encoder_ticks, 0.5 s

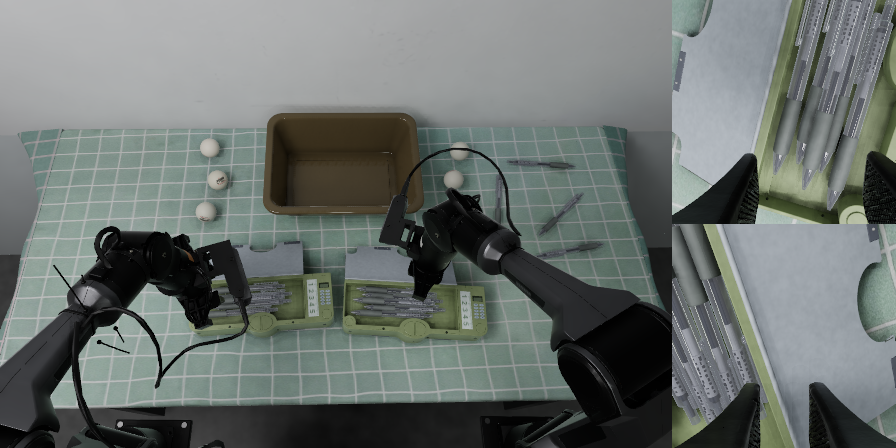R joints 27 98 -61 0 54 -39, 280 -153 89, 1 0 -100, 93 -36 1, 21. L joints -12 83 -46 -14 49 65, 245 199 119, 17 -19 -97, -94 -33 -10, 43. Camera 4 12 871, 42 -2 -91, -2 -100 1
2356,3164,1355,2043,2667,1599,21,1909,2991,1528,1892,2604,2786,43

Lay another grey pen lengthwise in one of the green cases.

2204,3205,1281,2063,2680,1727,23,1996,2806,1636,1937,2527,2599,66
